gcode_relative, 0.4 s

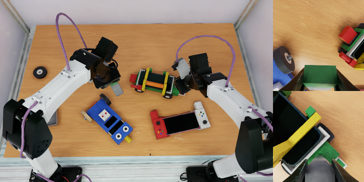R 381 -195 88, 43 26 -86, 52 -86 -1, 30. L 364 90 134, 22 -20 -96, 37 -89 27, 34. Camera 0 -3 863, 40 -1 -92, -1 -100 1

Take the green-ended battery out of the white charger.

T1 G91 G1 X0.0 Y0.0 Z0.0 A0.0 B0.0 C0.1 S15.5
T2 G91 G1 X-18.7 Y-24.6 Z-23.7 A-2.0 B10.5 C6.9 S18.5
